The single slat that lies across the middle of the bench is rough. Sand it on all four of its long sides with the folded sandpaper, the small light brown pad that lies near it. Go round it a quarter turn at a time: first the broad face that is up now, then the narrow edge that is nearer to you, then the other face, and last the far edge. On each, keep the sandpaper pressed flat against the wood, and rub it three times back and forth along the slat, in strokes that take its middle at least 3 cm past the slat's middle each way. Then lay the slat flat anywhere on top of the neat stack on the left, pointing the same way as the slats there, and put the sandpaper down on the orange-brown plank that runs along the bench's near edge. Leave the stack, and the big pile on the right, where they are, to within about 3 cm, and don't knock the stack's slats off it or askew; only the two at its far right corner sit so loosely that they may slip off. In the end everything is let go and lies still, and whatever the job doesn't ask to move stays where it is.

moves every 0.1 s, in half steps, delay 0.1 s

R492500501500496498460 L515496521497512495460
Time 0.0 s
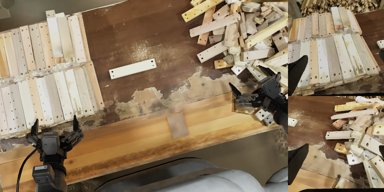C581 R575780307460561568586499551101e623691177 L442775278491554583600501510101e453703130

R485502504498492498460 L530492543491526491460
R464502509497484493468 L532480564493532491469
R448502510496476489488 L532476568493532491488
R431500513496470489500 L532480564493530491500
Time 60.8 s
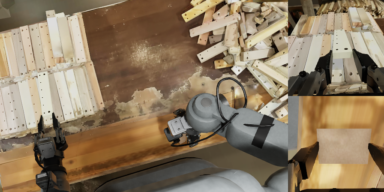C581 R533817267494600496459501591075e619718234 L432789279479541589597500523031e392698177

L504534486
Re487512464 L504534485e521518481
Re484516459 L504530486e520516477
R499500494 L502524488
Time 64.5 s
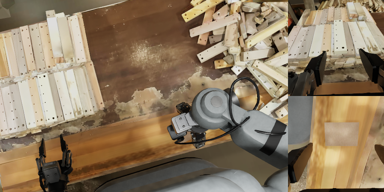C581 R535799267494600496458501591092e619718227 L436788263479542588597500523050e396695163

hold
hold
hold
hold
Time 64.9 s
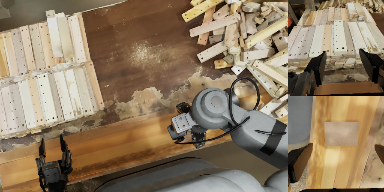C581 R535799267494600496458501591092e619718227 L436788263479542588597500523050e396694163

hold
hold
hold
hold
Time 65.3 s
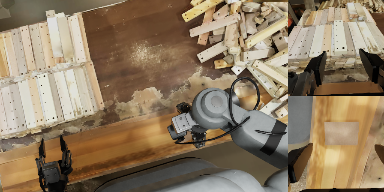C581 R535799267494600496458501591092e619718227 L436788263479542588597500523050e396694163

hold
hold
hold
hold
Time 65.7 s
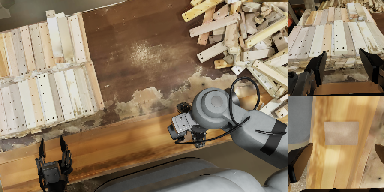C581 R535799268494600496459501591092e619718227 L436788263479542588597500523050e396694163

done
